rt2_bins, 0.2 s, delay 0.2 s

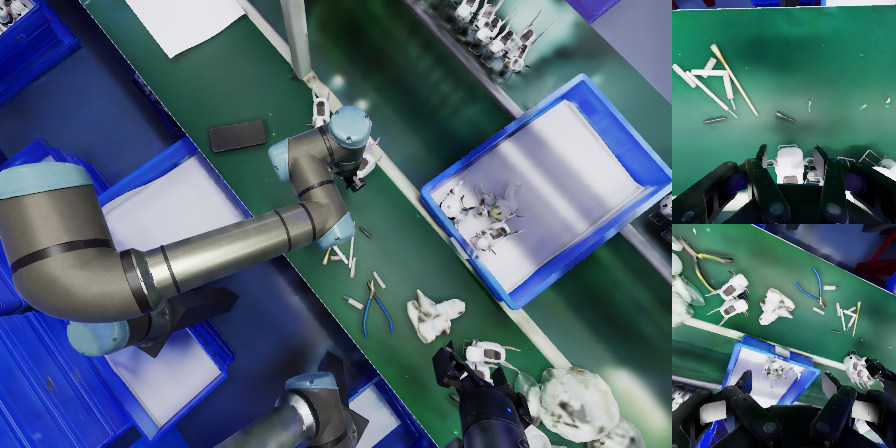R 377 -372 405, 46 1 -89, -1 100 0, 87. L 620 18 125, -1 1 -100, 38 92 1, 60. Camera 376 -88 1014, 13 6 -99, 51 -86 1

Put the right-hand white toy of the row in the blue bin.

0 128 128 128 128 128 128 1 128 128 119 128 128 128 82
